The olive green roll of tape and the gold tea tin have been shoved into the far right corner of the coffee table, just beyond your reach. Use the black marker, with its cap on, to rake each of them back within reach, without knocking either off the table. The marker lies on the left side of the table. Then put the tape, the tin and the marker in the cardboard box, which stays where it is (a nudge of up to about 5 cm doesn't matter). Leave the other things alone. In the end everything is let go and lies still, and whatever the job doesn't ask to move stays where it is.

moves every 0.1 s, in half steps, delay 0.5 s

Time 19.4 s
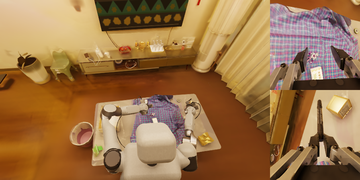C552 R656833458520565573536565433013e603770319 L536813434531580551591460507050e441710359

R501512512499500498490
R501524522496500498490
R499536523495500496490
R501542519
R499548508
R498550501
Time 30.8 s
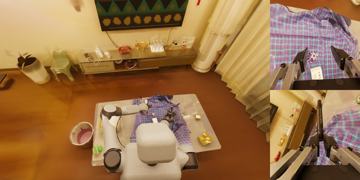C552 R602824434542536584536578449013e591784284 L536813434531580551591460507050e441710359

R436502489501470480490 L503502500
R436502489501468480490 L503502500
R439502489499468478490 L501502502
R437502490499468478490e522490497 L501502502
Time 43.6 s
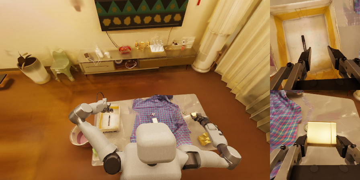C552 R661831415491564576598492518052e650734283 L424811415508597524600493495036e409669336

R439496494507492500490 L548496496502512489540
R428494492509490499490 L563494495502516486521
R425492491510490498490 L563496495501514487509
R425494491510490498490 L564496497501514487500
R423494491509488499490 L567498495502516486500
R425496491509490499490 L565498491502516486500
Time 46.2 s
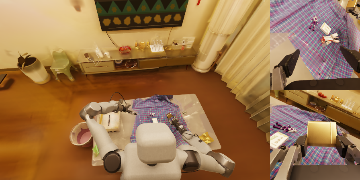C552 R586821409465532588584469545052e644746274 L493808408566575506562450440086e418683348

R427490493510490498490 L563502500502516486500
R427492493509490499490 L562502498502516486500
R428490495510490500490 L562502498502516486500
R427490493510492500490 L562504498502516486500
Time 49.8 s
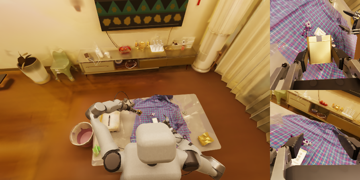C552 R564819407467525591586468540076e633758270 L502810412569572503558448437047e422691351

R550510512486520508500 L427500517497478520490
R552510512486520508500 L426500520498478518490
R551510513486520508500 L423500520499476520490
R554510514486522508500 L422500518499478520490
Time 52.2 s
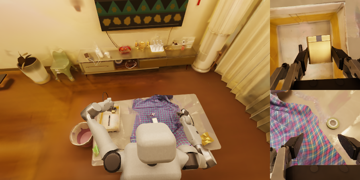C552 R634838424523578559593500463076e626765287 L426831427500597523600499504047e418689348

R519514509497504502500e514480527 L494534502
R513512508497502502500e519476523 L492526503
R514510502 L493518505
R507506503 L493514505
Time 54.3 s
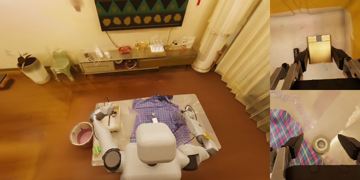C552 R647845430526582551589500454076e632757302 L423851427499597524600500504047e423706352

R498508494500506500488 L500500500500500500518
R498516490500510500488 L500500500500500500518
R492532481500514503492 L500500500500500500516
R494544475498516501500 L500500500500500500506
R498548480498512501500 L500494500
R498546490e489508508 L500490500
R503530493e499498508 L500474500
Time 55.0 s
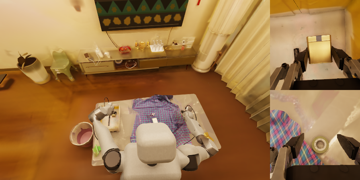C552 R647846430528582550588500452070e631757302 L423851427499597524600500504053e423706352

R502514496 L497464500
R503502500499500498460 L498450501
R503500500500500500460 L499446498
R502500499500500500460 L500442500
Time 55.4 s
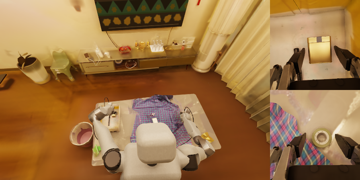C552 R646854427531582548583501445066e628761302 L424851427499597523600500504064e423705352

R500502497500500500460 L500442500
R500502497499500498460 L500442500
R500502497499500498460 L502442499
R497482500 L507444500502502499500
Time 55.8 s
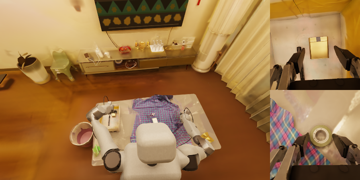C552 R646856426531582548583501444051e627761303 L424844427499597523600500504064e421699351

R494464499501500502490 L514444500502504496500
R480450499505498511490 L522448499504504495500
R465446495505496518490 L527452500504504495500
R453450492505494521490 L534458500503506493500
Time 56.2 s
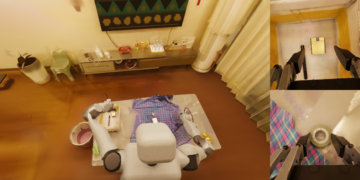C552 R647856426532582547583500444047e628761303 L424832427499597523600500504064e418690349

R448454492506494523490e534472471 L537460501504506492500
R451462490506494523490e532470473 L533468501504506492500e503470493
R460466492505494518490 L528476502504506495500e509474499
R467476491505496514490 L517484500503504498500
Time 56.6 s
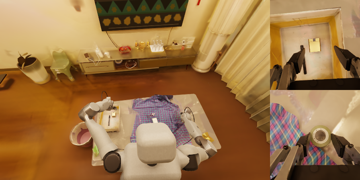C552 R644850425527583549583505445047e631758300 L427822427502597525600498502064e416682346

R474478494504496512490 L513488498
R478482496502498510490 L508492497
R483482497503498508490 L504492499500500497500
R483486497502498506490e516478499 L504494499
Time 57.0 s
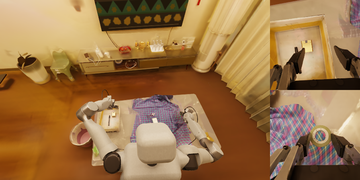C552 R634841424512584553583521448047e637754294 L434815428507596528600493497064e415677344

R489488498502498506490e517476500 L504494499e508490501
R490490500 L506494501e510490503
R489492498501498504490 L503494500502502499500
R488492496500498507490 L504496499
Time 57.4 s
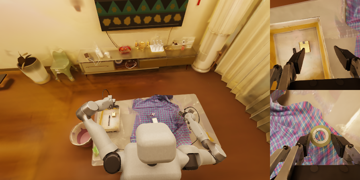C552 R629837423503584555582529451047e639751291 L436813428509595529600492496064e416675344

R492492499 L503496498
R496494501
R497498500e506490501
Re506490501
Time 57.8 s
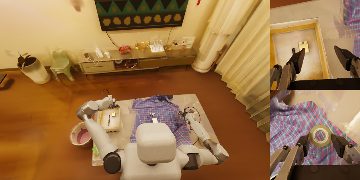C552 R626835422499583556581533452047e641749291 L437812428510595529599491495064e416674344

hold
hold
hold
hold
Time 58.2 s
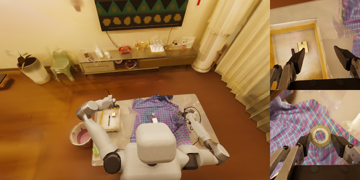C552 R625834422497583556581535453047e642748290 L438811428510595529599491495064e416673343

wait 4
R486496498502500506490 L512500496502504496512
R473492492502498510490 L527498493506508491512
R456488487504496517490 L550498484509514484508
R444482483505496521490 L567496480511520480500
R440482481506494523490 L574494480511522478500
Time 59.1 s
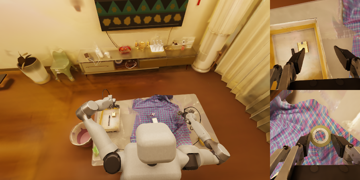C552 R625834422497583556581535453047e642747290 L438811428511595529599490495064e416673343

R439482482506494523490 L574494480513520476500
R440484481504496524490 L573498478513520476500
R439482482506494525490 L574500473511520478500
R441482483506494525490 L572498474511520478500
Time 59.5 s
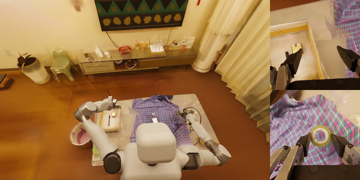C552 R616831420486580558577546456047e643746288 L446810426523591534597482485075e413674341

R443484481504494524490 L573498475511522478500
R439482482504494524490e504496488 L570500475514522478500
R436484482506494525490e502498489 L570500478514522478500e486546498
R439486479504494524490 L568504475513522476500e488552501
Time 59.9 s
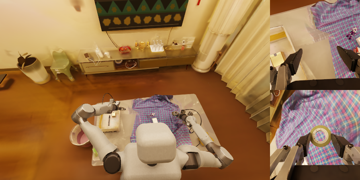C552 R604827418471574561570559461047e644745284 L459809423540584537591470470075e409676339

R438488478503496525490 L568500479514520475500
R433486478504494527490 L567504477513522476500
R435484480506494525490 L569504476513524476500
R441486483506494525490 L568504479514524475500
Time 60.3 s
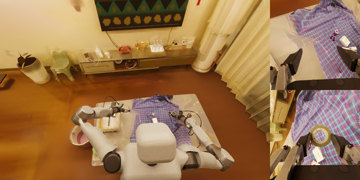C552 R591822415456564562559573467047e644745281 L474808419559572537579461453075e407682339

R440486481506494525490e492512499 L567506477514522475500
R442488480504496524490e493512500 L567506477514522475500
R439488479504494524490 L569506476514524475500
R437486483503494525490 L568506479516524477500
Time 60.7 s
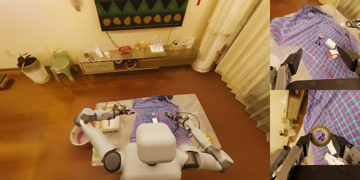C552 R576818411441550563544586473047e643748279 L490807413578554532559453435075e407694340

R439490482503494525490 L567506480516522477500
R438484485506496525490 L567504480514522475500
R440486484504496524490e485518510 L567506480514522475500
R437486483503494522490e486516515 L566506483514520478500e575568520
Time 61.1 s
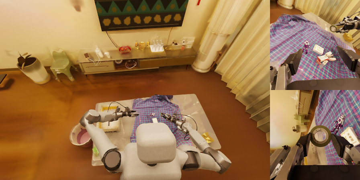C552 R565814408431537562531593478047e641751278 L503806409590537524541452422075e411705344

R438488485505494521490 L566506486513518481500e607544537
R440492488504496517490 L561512486509514489500
R443500491501496512490 L558520486508512497500
R457498498501498509490e489510520 L545516488504508499500
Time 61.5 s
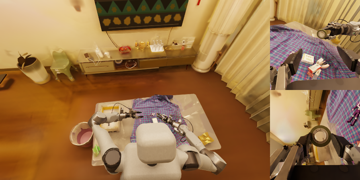C552 R552809405423521561513598483047e636757278 L517806404598518511518456412075e421720348

R466500500502498506490e495504521 L539512490503508500500
R482506498 L518508495500504500460
R494504499 L506508491500504503460
L497506495501502502460e492500499
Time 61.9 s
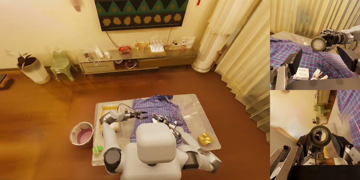C552 R540807402419508559500599486047e632761280 L530805402600503502503462408075e439728354

L500500497500502500460e490502497
R501504502 L500500497500500500460
R501504502 L500500497500500500460
R503502500499502498527
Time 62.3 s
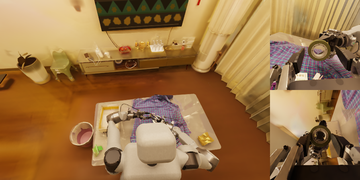C552 R534806402418505558497599487047e630763283 L537806401600503499500463407056e451729356

R503502500500502500527
R519502496500500500523 L482496498
R534502489500498500508e527472503 L462492502498498501490
R556500485e537460501 L441494507494492509490e432466494
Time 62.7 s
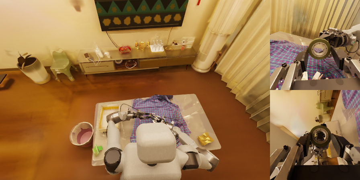C552 R534806402418505557497599487047e630763283 L536807401600503498500463407047e450729356

R559502480 L433496505491488516490e418446494
R561502479 L430488512489480515490
R563504482 L435492504485478520490
R552502488 L432500497483478524490
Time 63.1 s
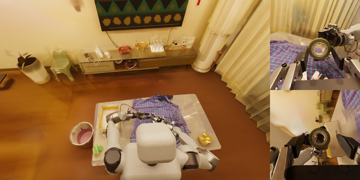C552 R536806402418504558496599487072e631761282 L534806400600503498499463407047e448728356

R540502491e523468506 L430500498483478524490e445414487
R517500493e518474512 L430502498481478525490e446420482
R503504498 L431496502483476524490
R496500498 L432496501484478526490
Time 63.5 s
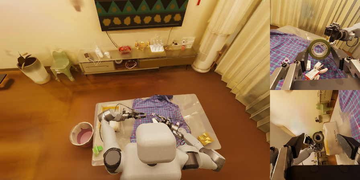C552 R548806398418504557497599488073e638754282 L521807402599515508514458410047e435717355

L431498499482478527490
L431500499484478526490e473428475
R496498498e509486513 L432498501484478526490e473432472
R497498500e511484516 L433498503483476524490
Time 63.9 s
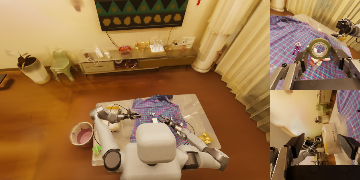C552 R555806397418505558497599487073e641750282 L506808403591535521537451421047e426700353

L435496504484476526490
L432500501484476526490
L434498500484478526490
L432500501484478526490
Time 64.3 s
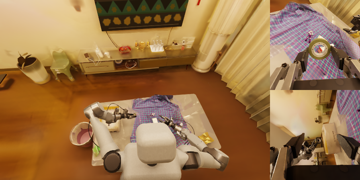C552 R555806397419505558497599487073e642749283 L491809403578555529558452434047e422684350

Re509486513 L432498504484478526490e505454482
Re509484513 L431500502482478527490e503460483
L433498505484478526490
L434496507487478526490
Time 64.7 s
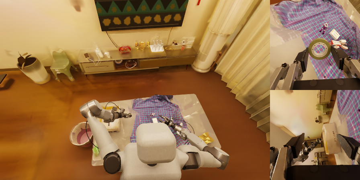C552 R555806397418505557497599487073e642748285 L477810404561572533577457453047e422671346

L430498505485478528490
L429500503484480526490e496488491
L427500507486480525490e483500490
Re508488511 L432506511488480521490
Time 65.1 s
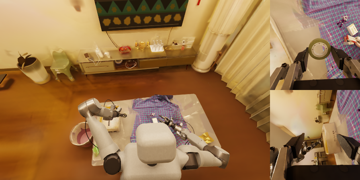C552 R555806397418505557497599487073e643746286 L462811404540586531591469472047e424663344

Re506486513 L436512510489482520490
L439528506493486517490e479532505
L440540501493490515490e460548502
L456554499496494505490
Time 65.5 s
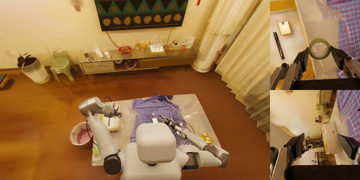C552 R555806397418505557497599487073e643746286 L447811403517595524598485490047e427659343

L466558504
L468566500
L472570498e465568503
L479572498e464574501
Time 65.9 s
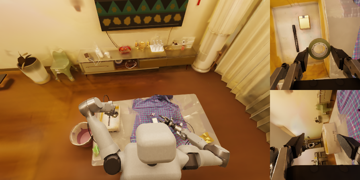C552 R555806397418505557497599487073e644745288 L434815405501598518600498502047e425662344

Re505490511 L489572498
Re505488511 L494572502
L496568501
L497544500e491546501
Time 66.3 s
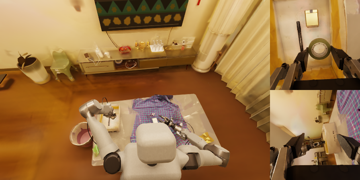C552 R555806397418505557497599487073e644745288 L427827405500598518600500503047e421673346

L498534501e488540496
L500534503
L500536500
L500528500
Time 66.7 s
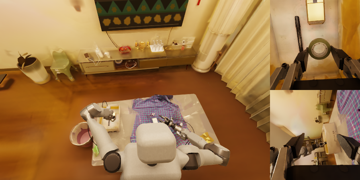C552 R555806397418505557497599487073e645744289 L424841404500598517600499504047e417686348

L500520503
L500516503
Re504490509 L501516502e495520496
Re504490509 L501516502e495520496
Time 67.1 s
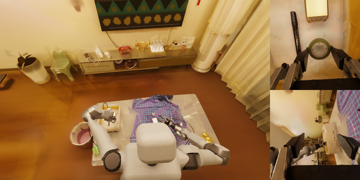C552 R555806397418505557497599487073e645744289 L424849404500599517600499504047e417694348

L498516501
L498514501
L500510500
L500504500
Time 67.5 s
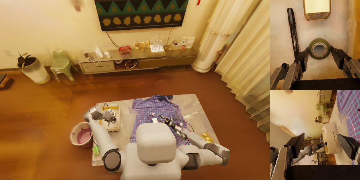C552 R555806397419505558497599487073e645743290 L425853405500598517600500503047e417698349

hold
hold
hold
hold
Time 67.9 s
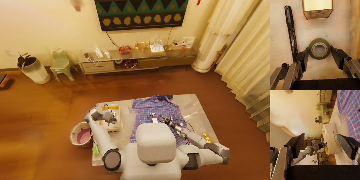C552 R555806397418505558497599488073e645743291 L424856404500599517600500504047e417700349

hold
hold
L500500500498500501518
L500500500498500501518
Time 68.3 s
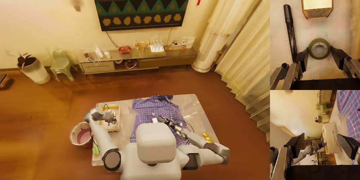C552 R555806397418505557497599487073e645743291 L424856404500598517600500504047e417701349

L501500502500498500515
L500500500500498500505
L500500497
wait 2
L498480501
